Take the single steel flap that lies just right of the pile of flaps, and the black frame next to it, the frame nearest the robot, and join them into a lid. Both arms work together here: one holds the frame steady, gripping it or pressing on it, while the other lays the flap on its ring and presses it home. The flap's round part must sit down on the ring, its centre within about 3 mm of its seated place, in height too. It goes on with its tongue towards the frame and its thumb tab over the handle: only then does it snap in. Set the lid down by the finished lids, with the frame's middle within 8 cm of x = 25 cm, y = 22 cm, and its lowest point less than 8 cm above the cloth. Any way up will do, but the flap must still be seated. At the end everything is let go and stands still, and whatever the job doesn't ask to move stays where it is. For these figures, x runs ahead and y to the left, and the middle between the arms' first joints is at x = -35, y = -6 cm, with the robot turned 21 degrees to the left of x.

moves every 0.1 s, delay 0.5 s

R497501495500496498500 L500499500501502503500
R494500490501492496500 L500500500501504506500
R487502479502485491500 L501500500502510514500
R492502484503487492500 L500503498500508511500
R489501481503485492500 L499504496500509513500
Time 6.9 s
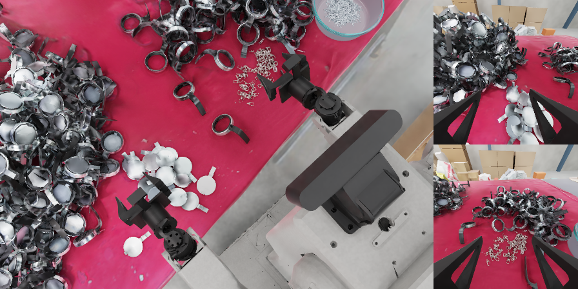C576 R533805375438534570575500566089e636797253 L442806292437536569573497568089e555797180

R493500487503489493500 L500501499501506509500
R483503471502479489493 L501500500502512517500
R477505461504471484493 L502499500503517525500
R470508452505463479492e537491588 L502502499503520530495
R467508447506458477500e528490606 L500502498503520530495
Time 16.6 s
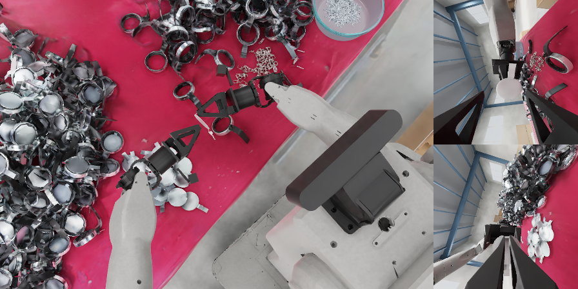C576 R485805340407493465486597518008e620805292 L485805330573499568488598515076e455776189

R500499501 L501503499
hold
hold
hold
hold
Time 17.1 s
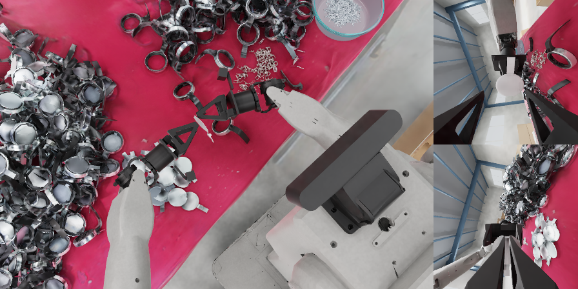C576 R485805339406492468487598514008e620806288 L485804331573499568487598515076e455776190

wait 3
L502501502501499500500
L504502504
L506502504
L508502505500500499494e495497505
L508503505500499499494e494496505
L505501505
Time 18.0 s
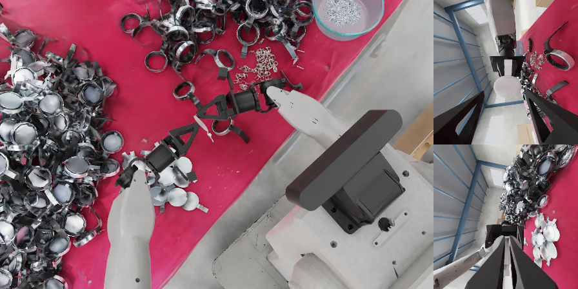C576 R485805339406492468486598514008e620806288 L485805331573500568487598515076e455776190

L498496505
L499497503
L500498502
hold
hold
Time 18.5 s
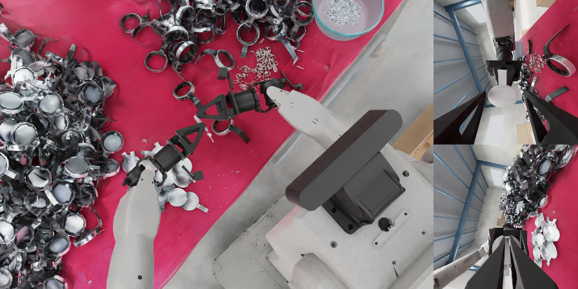C576 R485805339406492468486598514008e620806288 L489807332573499569487598515070e454776191

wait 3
L500500500500500500474
L500500500500500500474
L500501500500500500487
L500501500500500500490
L500500500500500500490
L500500500500500500490
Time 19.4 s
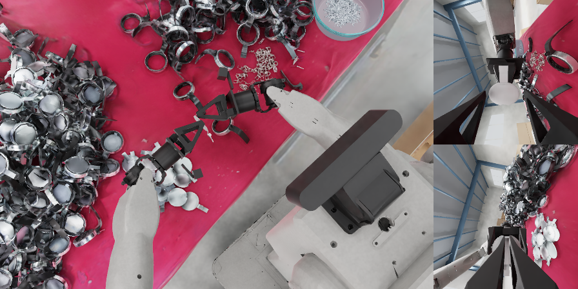C576 R485805339406492468486598514008e620806288 L488807333572499569487598515064e454776192

hold
hold
hold
hold
R500500500500500500520
R500500500500500500520
R500500500500500500516
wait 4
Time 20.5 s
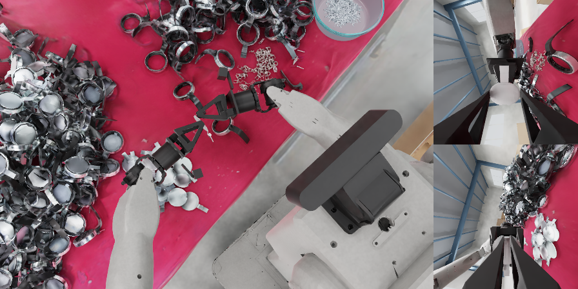C576 R485805339406492468487598514017e620806288 L488806333572499569487598515055e454776192

R504501501500500500505
R508501503500500500504
R519505503505501498510e534493520
R528509502509502495508e550488526
R541517499520504489509e568480526 L501504503492500502490e490491503
R548522496529506485505e574475518 L503507506485500504490e486487506
R548523491534507483500e573472508 L504506510475502507490
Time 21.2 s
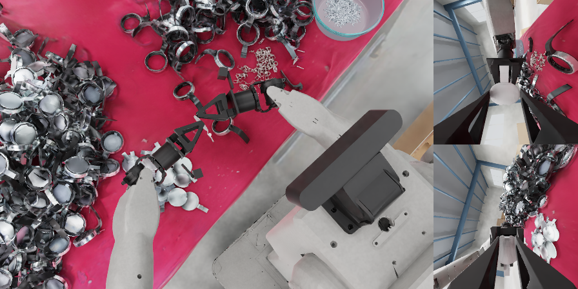C576 R485805339406492468486598515028e622805289 L488806333572499569487598515055e454775192

R546523486536507482500e567471500 L504507514468502509490
R542522483534506483500e557472492 L508511517460502510490e477480537
R537521483530506485500 L512515518453503512490e474476555
R531522484528506486500 L517518518446504513490e476475573
R529525484528506486500 L517518519441504515490e480474590
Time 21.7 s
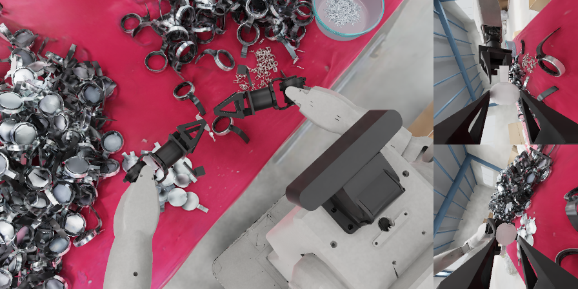C576 R498808342403510476499591541040e641800296 L489811335571513569483599499055e451773194

R524531484528506486506 L517519518437504515490e488475602
R514521488515504492506 L516515511446505513490e493479590
R510522488515504492500 L518515508445506512490e501481595
R507514498513503494500 L517509505454506510490e505484582
R501519490509501495500 L519512504454505510490e513488581
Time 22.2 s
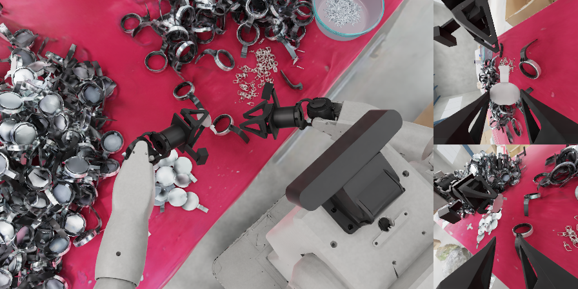C576 R516819338410542506528547584040e665788294 L490817341567550554474585455055e445768206

R500527491511503494500 L522516504455504510490e524492584
R500525494510503495500 L520516503465503509490e524495567
R497516493505501498500 L518515500473502507490e521496551
R498506499 L513508501485501503490e513497529
R499501502 L506501504497500501490
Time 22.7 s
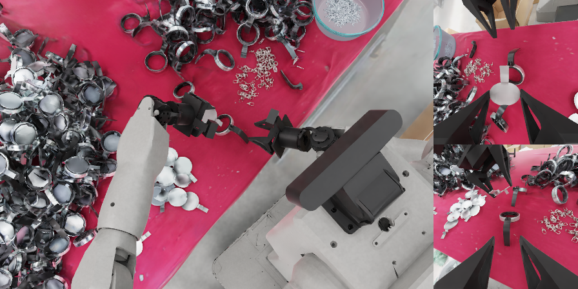C576 R522829334418550527538513591045e670784290 L493826344560579513464541417055e443764231

L497500501
L494500499
L497500500
hold
hold
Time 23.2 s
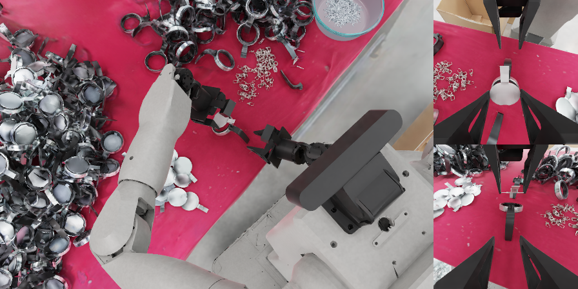C576 R522837331421551535541501591045e668786287 L502832344552582476458500409055e450762254

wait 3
R497501503
R494502506501501501500
R490503507501501502489
R489504507501500501489
R489504505501500501494
R491503505
R493503503
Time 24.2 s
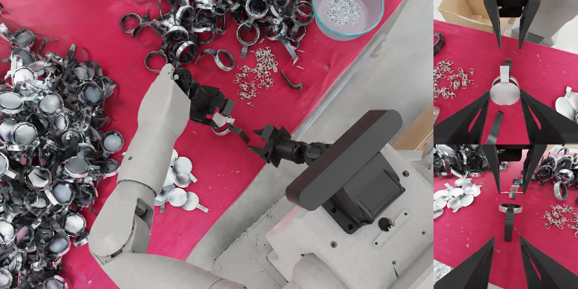C576 R522837332421550536541500591045e668787287 L501832344552582477459501409055e450762254

R495502501
R495502501
R494503501
R494504502
R495502501500500501466
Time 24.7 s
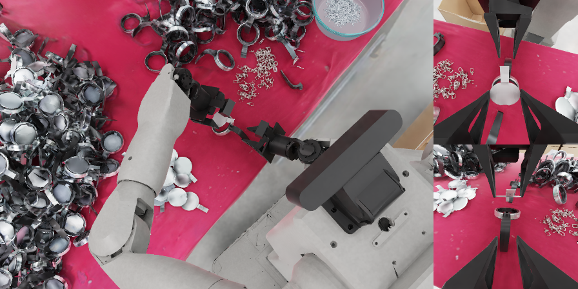C576 R518839335421548538543499590034e664789288 L501832344552582477459501409055e450761254

R498501500500500500466
R499501498499499500481
R499501498499499500484
R499501499500500500484
R500501500500500500484
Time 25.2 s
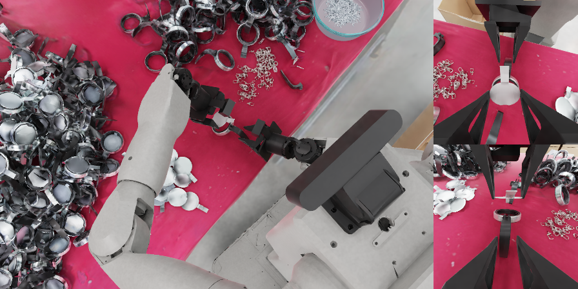C576 R516840337421548538543499590027e662791288 L501832344552582477459501409055e450761254

hold
hold
hold
hold
L500503499501501499490
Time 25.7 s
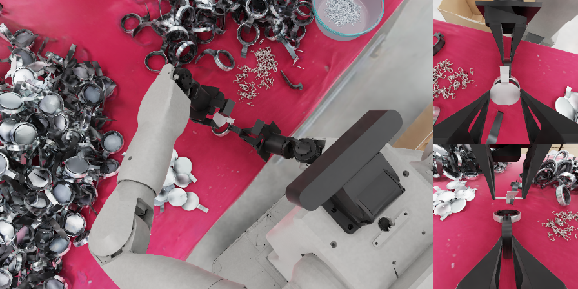C576 R515840336420547538542499591017e661791288 L501832344552582477459501409055e450762254

L500505497
L501509496502501499490
L501510496
L503510496502501499490e498499498
L503509497e498498499
L501507497
L500504500
L501506500
L502504500
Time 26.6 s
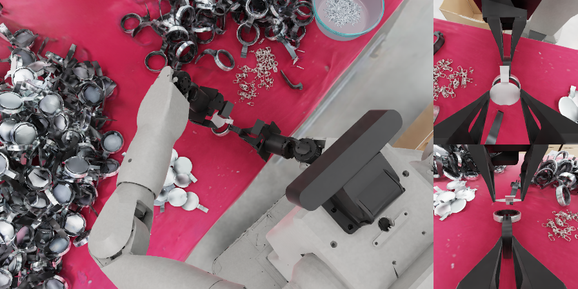C576 R515840336420547538542499591017e661791288 L500834344553583480459504409055e450762253

L502502500
L503501500
L504501499
L504501499
L503501499
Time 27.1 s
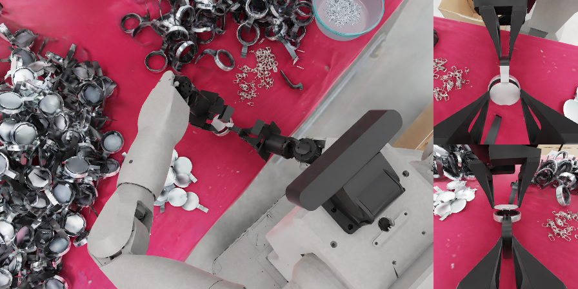C576 R515840336420547538542499591017e661791288 L500837343552583480459504409055e449762252

L503501500
L502500500
hold
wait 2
L501499500
L503498500
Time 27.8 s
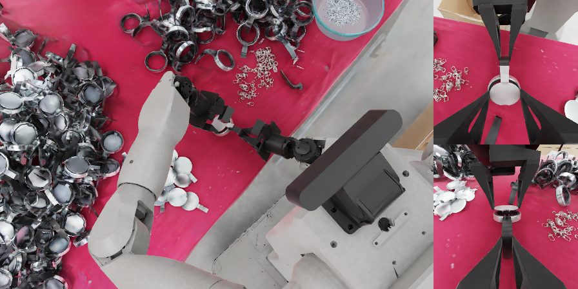C576 R515840336420547538542499591017e661791288 L500838343553583480458504409055e450762252

L503501500
L503503499
L502503500
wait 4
L498501501
L497502502
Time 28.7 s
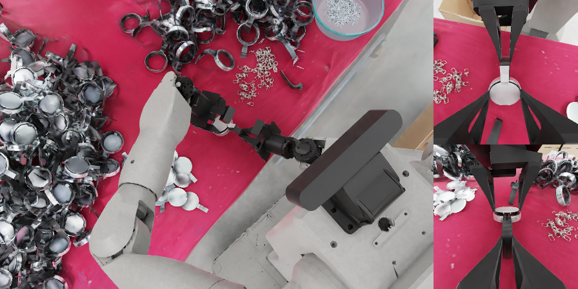C576 R515840336420547538542499591017e661791288 L502838343553582480458505409055e450763252

L498504502
L499504501
L501504500
L502504499
L502505498
L503505498
L504506498
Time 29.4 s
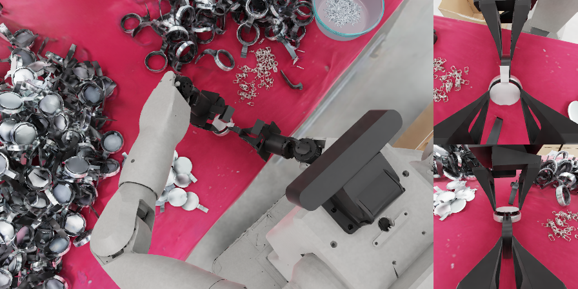C576 R515840336420547538542499591017e661791288 L501839344553583480458505409055e450763253

L504507497
L505509497
L500500500
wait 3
L500501499
L500501498
L499501498
L499501498
L499501498
hold
hold
L499501498
L499501497
L499501498
hold
L500502499
L501503499
L502504498
L503505498
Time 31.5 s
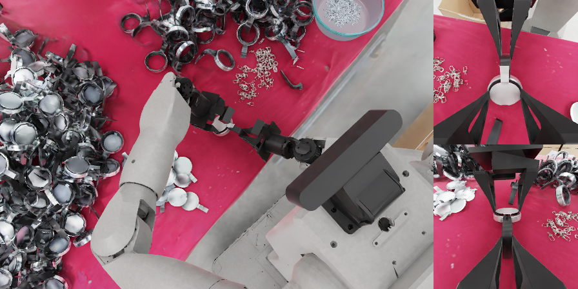C576 R515840336420547538542499591017e661791288 L501840343553583480458505409055e451763253

L503506497
L504507497
L504507497
L504508497
L505510496
L500500500
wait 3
L501502499500500500518
L501502499500500500518
L500502498499500500514
L499503495
L500502496
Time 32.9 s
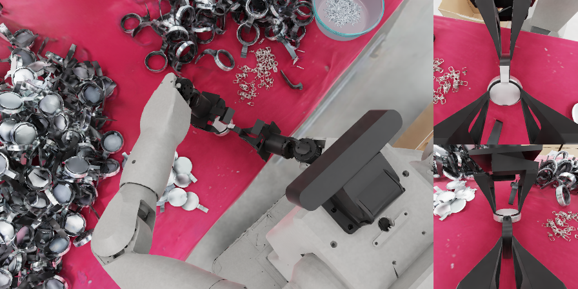C576 R515840336420547538542499591017e661791288 L501841343553583481458506409055e451763253

L500502497
L500502497
L497496499
L494491500
L493489501500500500490
